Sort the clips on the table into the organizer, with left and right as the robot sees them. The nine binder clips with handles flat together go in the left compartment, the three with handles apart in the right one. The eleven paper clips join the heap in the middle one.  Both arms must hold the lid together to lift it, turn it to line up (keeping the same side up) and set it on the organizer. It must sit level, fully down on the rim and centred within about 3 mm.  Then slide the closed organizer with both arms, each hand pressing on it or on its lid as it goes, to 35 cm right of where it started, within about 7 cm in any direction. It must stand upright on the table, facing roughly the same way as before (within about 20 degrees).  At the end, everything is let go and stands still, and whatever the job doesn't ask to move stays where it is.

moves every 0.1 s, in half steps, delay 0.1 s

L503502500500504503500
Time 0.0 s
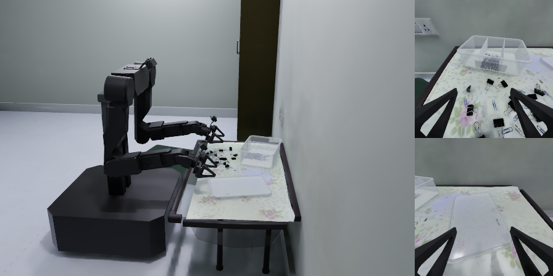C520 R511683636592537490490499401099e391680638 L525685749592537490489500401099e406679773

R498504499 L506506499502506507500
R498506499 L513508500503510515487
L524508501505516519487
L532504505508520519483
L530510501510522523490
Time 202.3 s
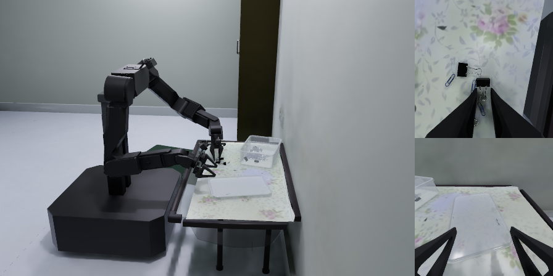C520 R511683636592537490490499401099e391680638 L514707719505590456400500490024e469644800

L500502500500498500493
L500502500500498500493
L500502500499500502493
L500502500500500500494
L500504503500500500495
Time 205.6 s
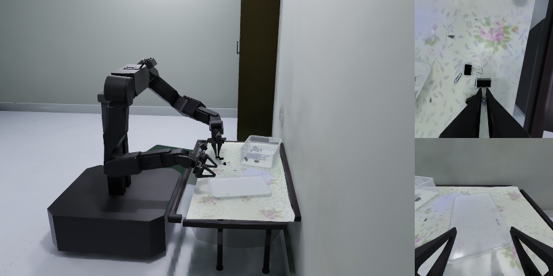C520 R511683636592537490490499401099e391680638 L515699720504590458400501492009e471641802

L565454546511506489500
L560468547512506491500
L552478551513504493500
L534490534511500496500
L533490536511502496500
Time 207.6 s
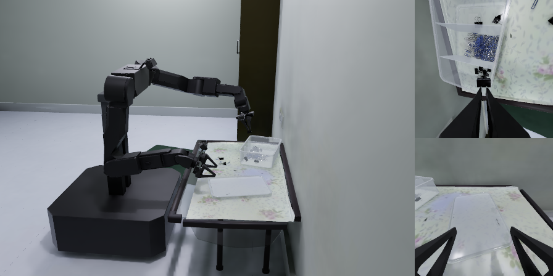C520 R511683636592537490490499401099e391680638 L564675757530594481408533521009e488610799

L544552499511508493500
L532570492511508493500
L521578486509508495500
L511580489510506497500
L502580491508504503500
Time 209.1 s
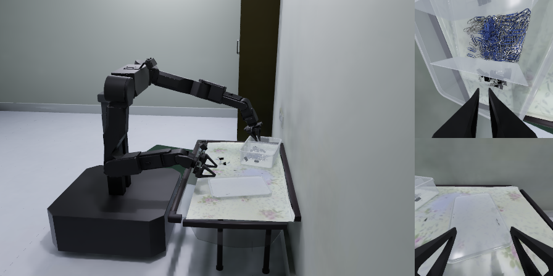C520 R511683636592537490490499401099e391680638 L575690755535592485413538531017e496610783

L452430506493498512500
L446450478490500510507
L440476463490502510507e471532540
L437498463491502511500
L431526455488500516500
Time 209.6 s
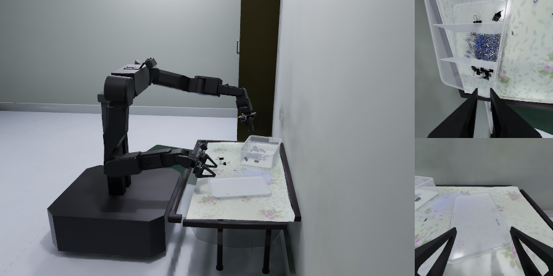C520 R511683636592537490490499401099e391680638 L563676755526594480408531525022e490609797

L434528458493500515500
L435524454493500515500
L457520471495502509500
L458532469494502511500e494514501
L450536460494500513500e494518498
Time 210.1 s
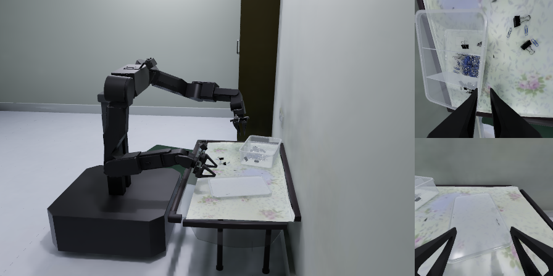C520 R511683636592537490490499401099e391680638 L551678744517595472405524521023e486618800

L436550462498504516500
L453544473497502513500
L451546469499502512500
L446542455493500512500
L431556448492504517500
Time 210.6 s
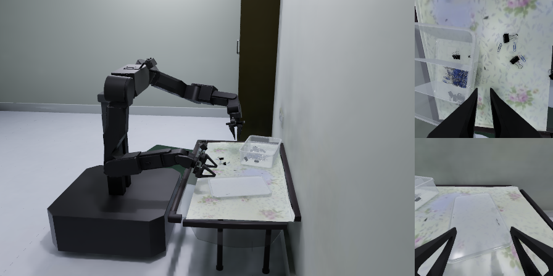C520 R511683636592537490490499401099e391680638 L542682737511594468403517518023e484621800

L447548463496504515500
L452540457496504512500
L444540445493504512500
L427554440492506517500
L440546453494506513500
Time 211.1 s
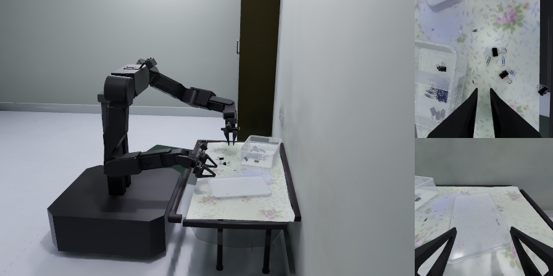C520 R511683636592537490490499401099e391680638 L533689729503592462402509516023e482627799

L451540462495506509500
L457536464495504509500
L453540463496504512500
L456538462495504509500
L462532470497504508500
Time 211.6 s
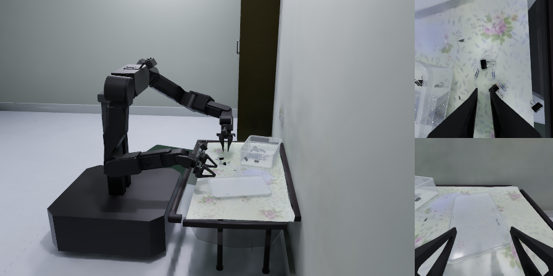C520 R511683636592537490490499401099e391680638 L526695723497591458401505517023e480632797

L463530473497506508500
L471524479498504506500
L474526482501504506500
L472528483501504506500
L471532479499504507500
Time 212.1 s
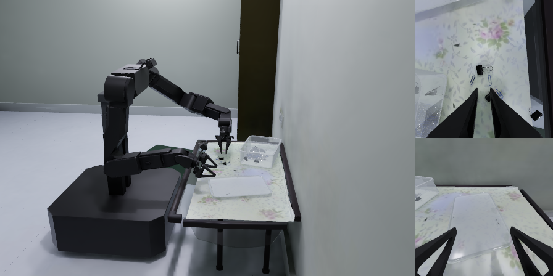C520 R511683636592537490490499401099e391680638 L523697720495590456401503517023e480634796

L469534481499504507500
L471532482501504506500
L476528489
L477524490
L479524491
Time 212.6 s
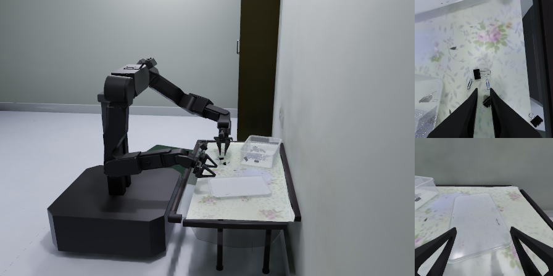C520 R511683636592537490490499401099e391680638 L521698718494589455402502518023e479636795

L479524491
L482518494
L492508497
hold
hold
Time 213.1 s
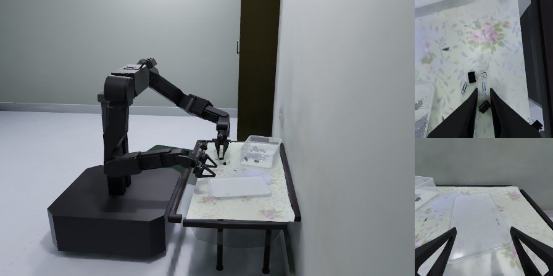C520 R511683636592537490490499401099e391680638 L519701717491589455402500519023e479637794

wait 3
L500512500500490500500
L500522497500484500500
L490524497499486502500
L495514496497488500500
L502502494496490499500
L505500497498492499500
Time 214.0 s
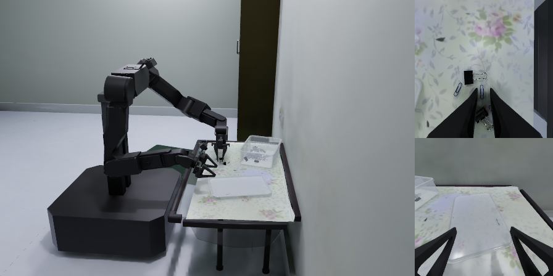C520 R511683636592537490490499401099e391680638 L518707717496589455400499507023e476641794

L502498497
L501496496
L501494496
L501494496
L500502497
L500508497
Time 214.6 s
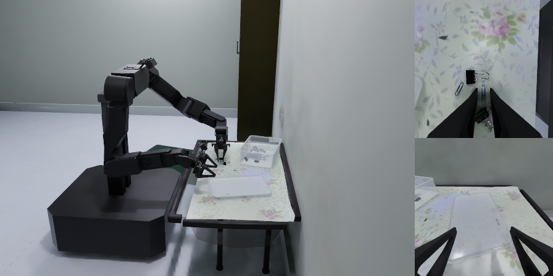C520 R511683636592537490490499401099e391680638 L519707717497590456400499505023e476642794

L498510499
L497508498500500500495
L497508498499500502495
L496508499499500502494
L496508502502498501494
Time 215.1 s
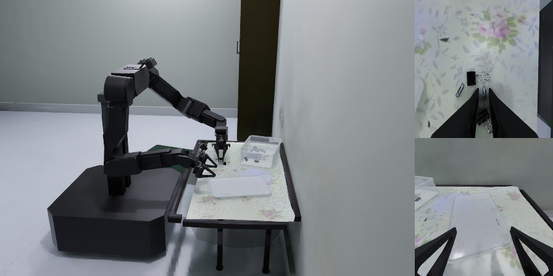C520 R511683636592537490490499401099e391680638 L519707716498589454400500505017e476642794

L496508502502500501494
L494508501500500503495
L498508503502498501495
L499506502502498501495
L496506502502500501495
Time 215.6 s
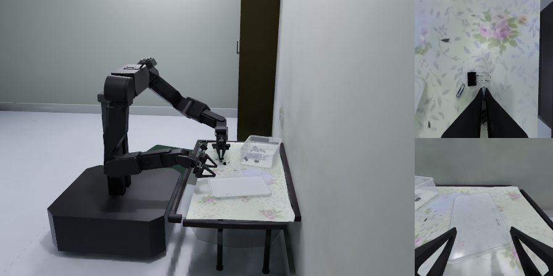C520 R511683636592537490490499401099e391680638 L519707716498589454400501505006e476642794

L496506502500500500495
L496506502500500500495
L495506503502500501507
L495506503
L496506502
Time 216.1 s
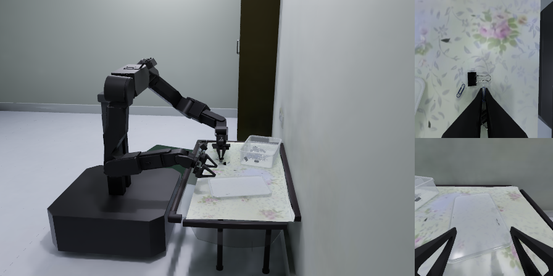C520 R511683636592537490490499401099e391680638 L519707716498589454400501505005e475642794

L496506502
L496506502
L496506502
L496506502
L496506502
L498496503
L499484504502498501500
L513458513504488501500
L525436517504480498500
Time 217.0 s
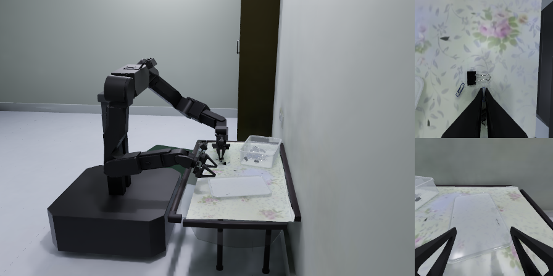C520 R511683636592537490490499401099e391680638 L519707716498590456400498502006e475642794

L546416526505474494500
L557410540508466493500
L566406539509464492500
L568396531506466492500
L576404532506466492500
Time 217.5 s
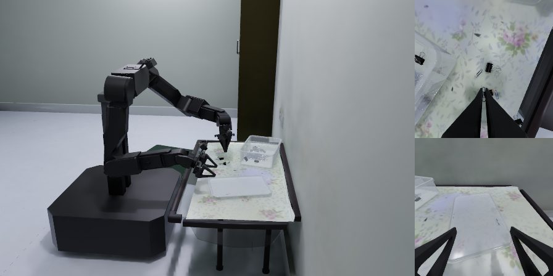C520 R511683636592537490490499401099e391680638 L527692722507593465404497473006e475640798

L579416539508464493500
L579442545507468495500
L579460539504472495500
L575476541507474498500
L575478528506476499500e537456486
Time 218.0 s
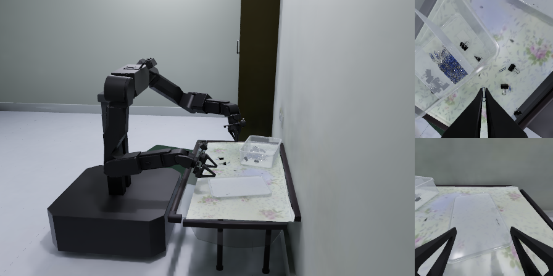C520 R511683636592537490490499401099e391680638 L543682731516595475415501447005e479634797

L582476522504472498500e543452475
L571476523507478498500
L567490515507478501500
L573500507508474503500
L556490503504482501500
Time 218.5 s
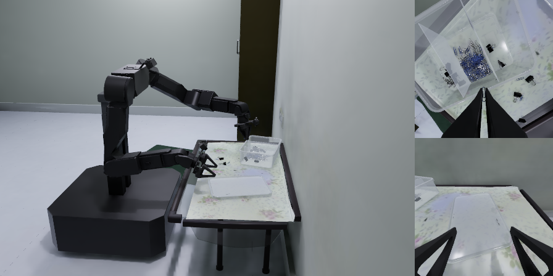C520 R511683636592537490490499401099e391680638 L558682736519597483429502430006e486629791

L543504503504484498500
L539530508506478499500
L532550502506478505500
L526550493506482502500
L526536500503488500500
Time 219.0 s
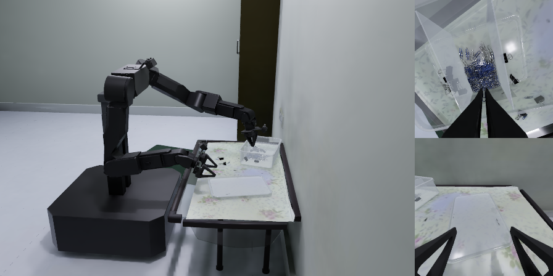C520 R511683636592537490490499401099e391680638 L566692735518598490442502419006e491628779

L522526507503492500500
L520506513504494498500
L519488508
L520480503501500496514
L520480501501500496507
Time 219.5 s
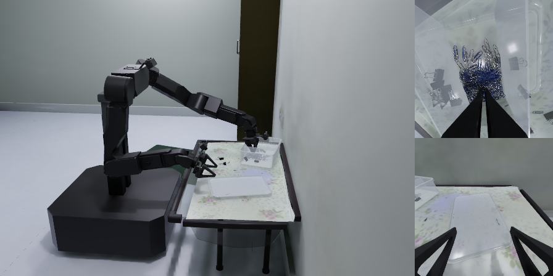C520 R511683636592537490490499401099e391680638 L567701735517598492447502415008e492629773

L516470500
L514458501
L510430503501502493500
L505410507499502494500
L491402518497498490500
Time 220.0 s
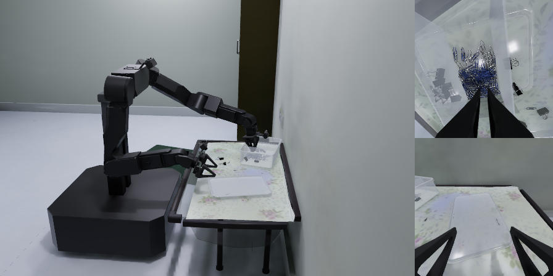C520 R511683636592537490490499401099e391680638 L566696733516598493446503416013e492629774

L478404515495494491500
L453434498493494489519
L436466488493488489519
L433482485492490491510e469516549
L441486478493490489500e477508538
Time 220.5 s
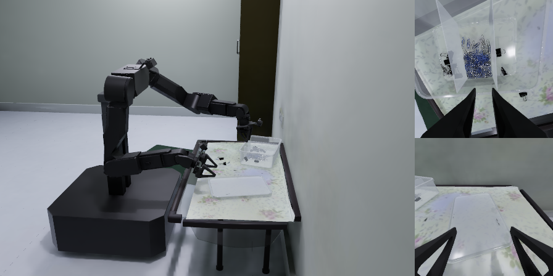C520 R511683636592537490490499401099e391680638 L556683733521597492457502410030e485633787

L445486482500488487500
L436496462496488489500
L431518458496490492500
L438522456496490492500e489524491
L441522449495488491500e494520482
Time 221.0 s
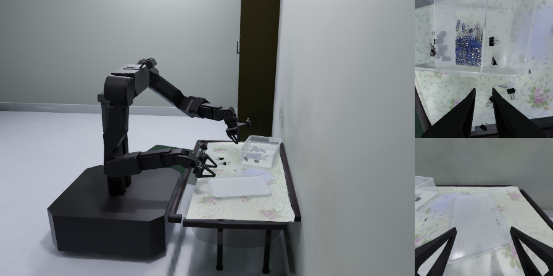C520 R511683636592537490490499401099e391680638 L542685729531595494474502403030e479640790

L462508457498498493500
L461516459497498495500
L459524465496486492500
L442536454497488495500
L454526458497496498500e499516476
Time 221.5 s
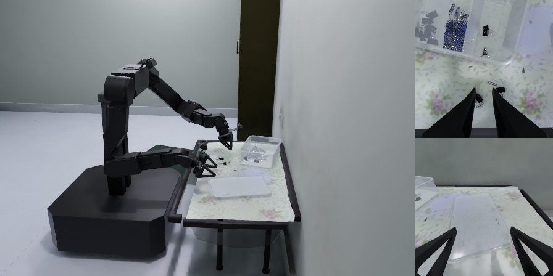C520 R511683636592537490490499401099e391680638 L532691721538593497488501401030e476646785

L469516468498496496500e503506480
L482508481501494493500
L480510474498494493500
L473518473498496496500
L475518480
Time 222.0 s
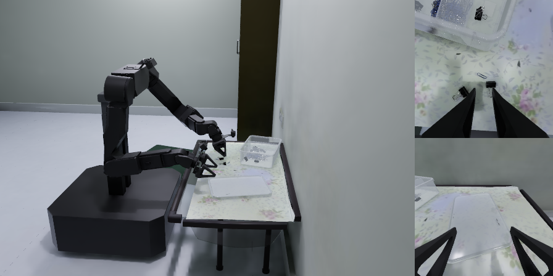C520 R511683636592537490490499401099e391680638 L524697714541591498496500400030e474652779

L487508487500498497500
L495500493
L492502491
L495506493500500497500
L493508492
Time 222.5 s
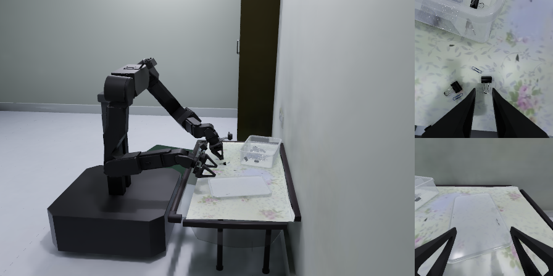C520 R511683636592537490490499401099e391680638 L521700712542591499498500400030e472655776

L490510490501498498500
L497506495
L498504496
hold
hold
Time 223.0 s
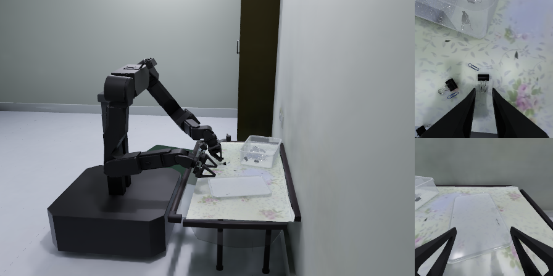C520 R511683636592537490490499401099e391680638 L519702710543590499499500400030e471657775

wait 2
L503498502
L503498502
L503508502
L503516502
L498522503
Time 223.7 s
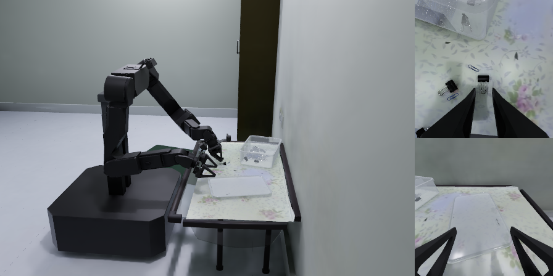C520 R511683636592537490490499401099e391680638 L520702710545589500498501400030e471657775

L494522501
L497518498
L500510497
L497506498
L497502498
